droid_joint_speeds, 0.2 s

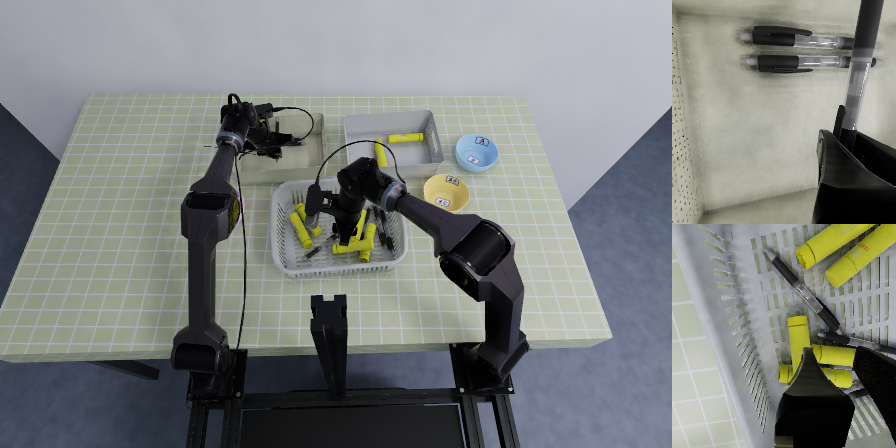R joints 42 114 -92 7 67 -43, 291 12 102, 6 12 -99, 99 -11 5, 35. L joints -7 139 -132 -14 67 -5, 558 197 53, 27 -20 -94, 0 -98 21, 14. Camera -138 14 894, 48 2 -87, 0 -100 -2

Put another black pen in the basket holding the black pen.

[0.01, 0.07, 0.00, 0.02, 0.00, -0.06, 0.64, 0.01, 0.06, 0.00, -0.01, 0.00, 0.03, 1.00]
